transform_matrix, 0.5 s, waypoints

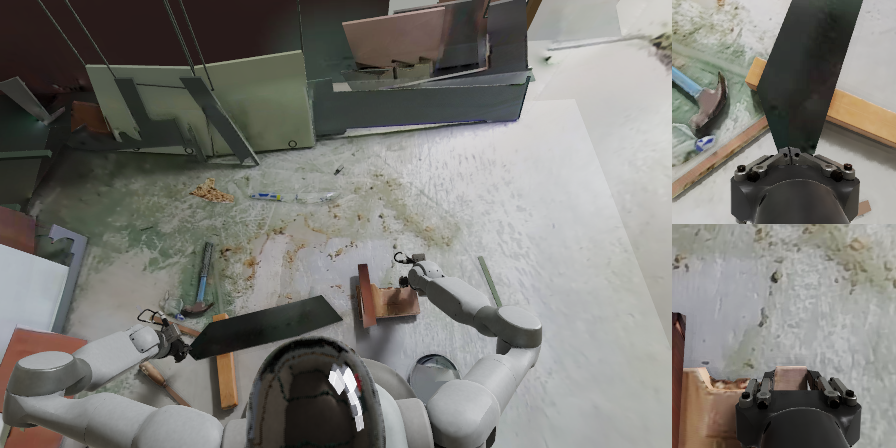R 483 -311 27, 24 0 -97, 4 -100 1, 43. L 286 458 78, 9 -15 -98, -85 -52 0, 0. Camera 35 -21 1541, 42 -2 -91, -6 -100 -1
right matrix: 0.970 0.039 0.239 0.483 0.041 -0.999 0.000 -0.311 0.239 0.009 -0.971 0.027; gripper: 0.043
left matrix: 0.516 -0.851 0.093 0.286 -0.838 -0.524 -0.151 0.458 0.178 0.000 -0.984 0.078; gripper: 0.000

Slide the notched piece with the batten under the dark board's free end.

right matrix: 0.961 0.150 0.233 0.500 0.145 -0.989 0.036 -0.279 0.235 -0.001 -0.972 0.028; gripper: 0.000
left matrix: 0.517 -0.851 0.091 0.284 -0.838 -0.525 -0.147 0.460 0.173 0.000 -0.985 0.065
